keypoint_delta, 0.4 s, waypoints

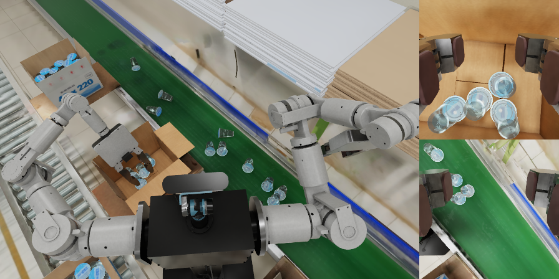R 452 874 489, -1 95 30, 100 0 4, 101. L -337 1127 518, 39 88 -26, -69 9 -72, 77. Camera 1313, -1 84 54, 100 2 0

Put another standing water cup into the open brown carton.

R500500500501500500501500500 L520379493523500503521483514
